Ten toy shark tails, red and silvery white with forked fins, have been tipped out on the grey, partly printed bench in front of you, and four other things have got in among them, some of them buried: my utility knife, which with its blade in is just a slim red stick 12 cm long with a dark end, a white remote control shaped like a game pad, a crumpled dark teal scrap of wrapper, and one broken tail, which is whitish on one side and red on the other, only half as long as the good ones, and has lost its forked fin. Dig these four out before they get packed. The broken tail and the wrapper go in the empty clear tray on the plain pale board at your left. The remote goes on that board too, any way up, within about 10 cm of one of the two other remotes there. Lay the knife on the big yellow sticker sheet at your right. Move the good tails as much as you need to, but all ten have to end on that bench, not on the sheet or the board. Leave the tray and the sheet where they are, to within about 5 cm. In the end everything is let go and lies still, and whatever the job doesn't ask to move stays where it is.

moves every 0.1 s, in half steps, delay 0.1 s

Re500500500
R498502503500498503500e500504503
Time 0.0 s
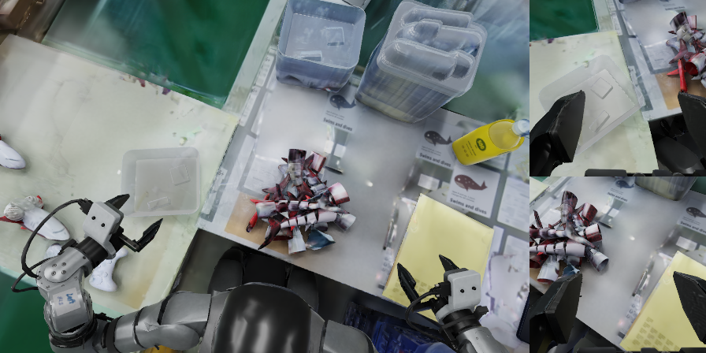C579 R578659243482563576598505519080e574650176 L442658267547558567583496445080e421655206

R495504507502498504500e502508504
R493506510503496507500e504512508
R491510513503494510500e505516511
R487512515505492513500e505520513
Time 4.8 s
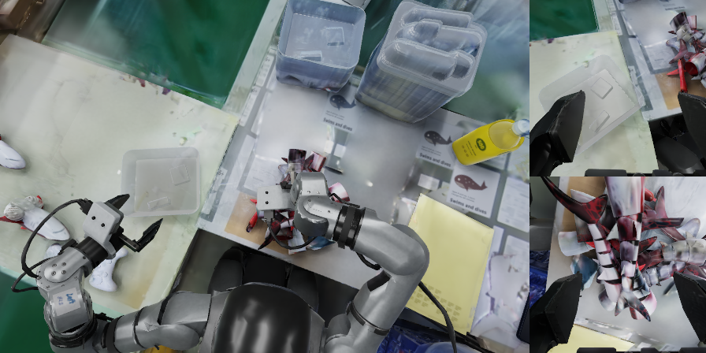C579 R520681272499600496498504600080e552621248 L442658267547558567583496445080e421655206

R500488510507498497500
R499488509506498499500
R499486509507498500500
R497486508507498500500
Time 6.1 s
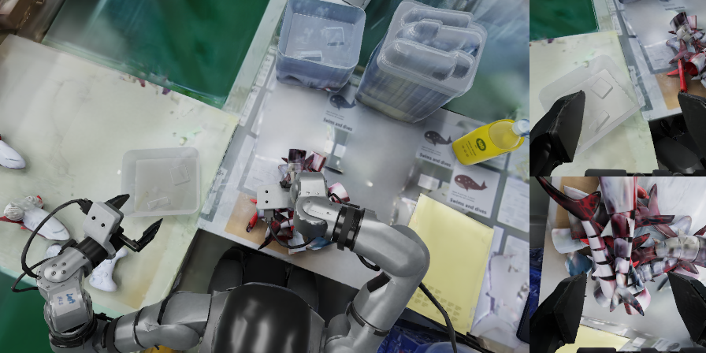C579 R521681273501600500497500600066e552621248 L442658267547558567583496445080e421655206

R501560498498500499477
R501570498500500500488
R500578497
R500568497
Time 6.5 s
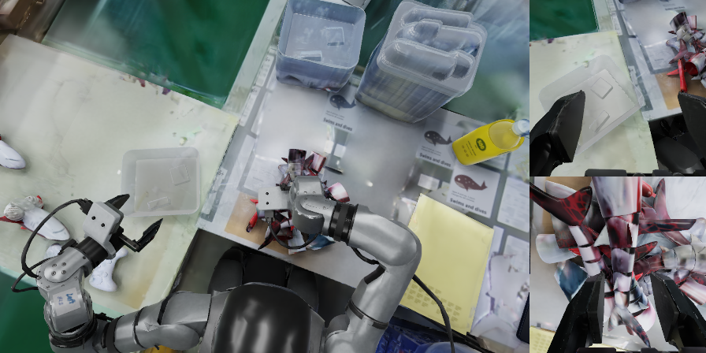C579 R521692273501600500497500600039e552627251 L442658267547558567583496445080e421655206

R498552499
R500530503
R500518500
R501508498498500499461
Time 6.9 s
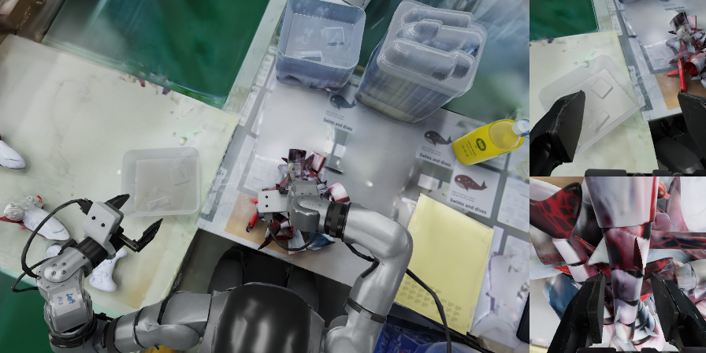C579 R521700273501600500497500600039e552633253 L442658267547558567583496445080e421655206

R500506497497500500461
R500504497497500500476
R500504497497500500479
R500504497498500499479
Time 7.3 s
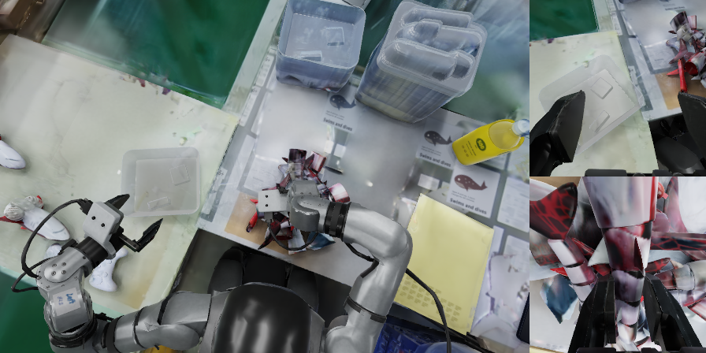C579 R521700274501600500497500600022e552634253 L442658267547558567583496445080e421655206

R500504497498500499479
R501484496
R501464496
R500428497
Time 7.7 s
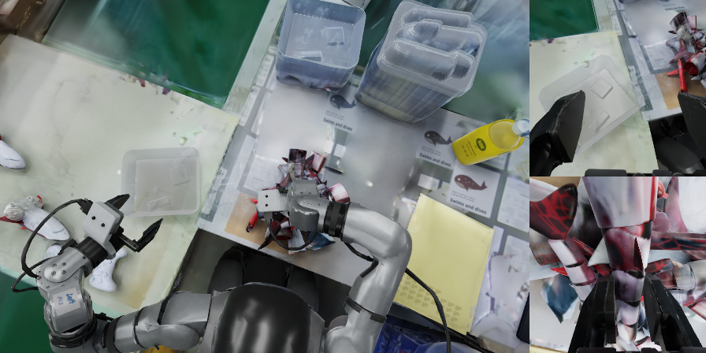C579 R521699274501600500497500600022e552632252 L442658267547558567583496445080e421655206

R498406499
R496394495
R497396493
R497432493
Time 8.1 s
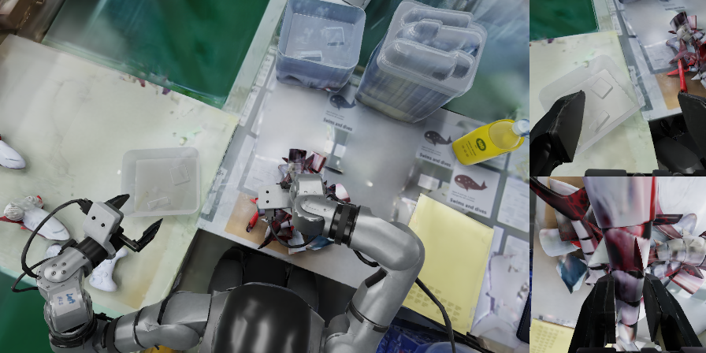C579 R521683274502600501497500600022e552623249 L442658267547558567583496445080e421655206

R500470500
R502494501
R502496504
R502496504
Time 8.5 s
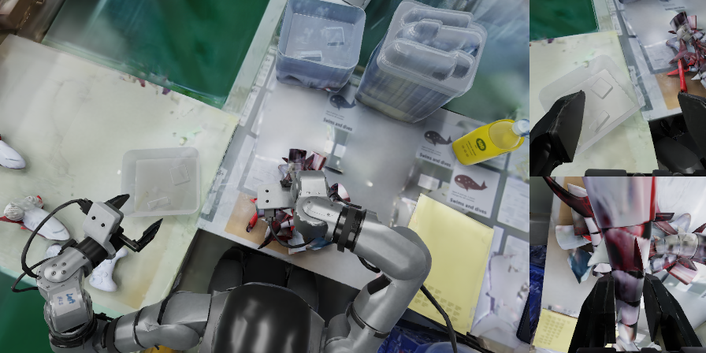C579 R521677273502600499497501600022e551618247 L442658267547558567583496445080e421655206

R502496504
R500496503
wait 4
R538500532513506499490
R576500562523512499490
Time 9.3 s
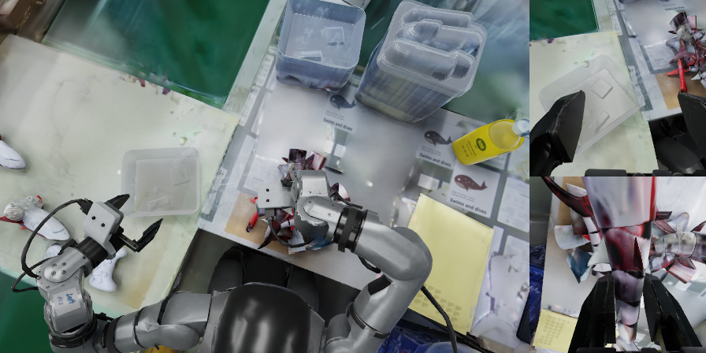C579 R522677274501600500498500600022e553618246 L442658267547558567583496445080e421655206

R612502574531516495490
R619506570530516492490
R626504560529516486490
R627504553528514485490
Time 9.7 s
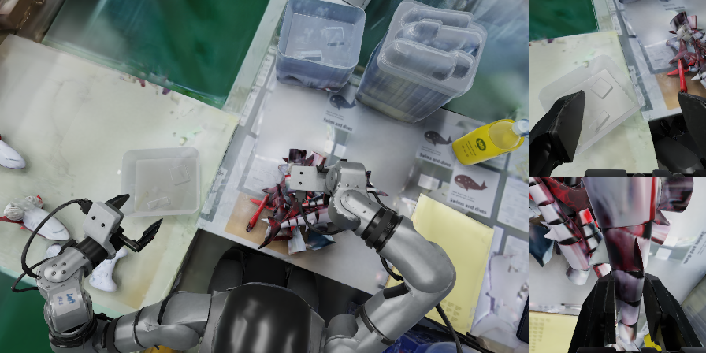C579 R540676285504599516509483598022e562620241 L442658267547558567583496445080e421655206

R630502541526514481490
R633504533524514480490
R631514527521512478490
R626524523518512478490
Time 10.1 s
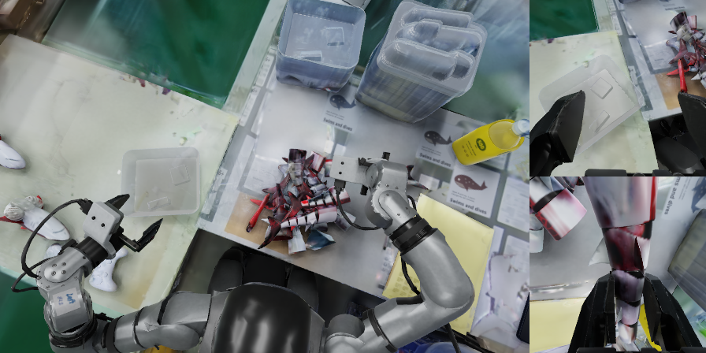C579 R564677292516594530517468593022e569623236 L442658267547558567583496445080e421655206

R604548527512508484490
R583566532508504489490
R555580539505500493490
R538584544
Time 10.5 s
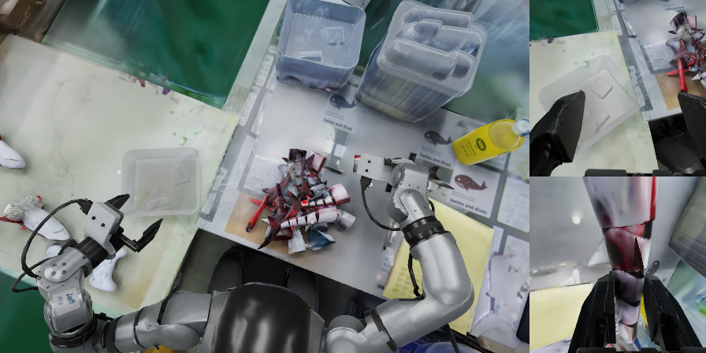C579 R582686296526591534519461590022e572629236 L442658267547558567583496445080e421655206

R528586547
R528584547
R526568543
R523554536
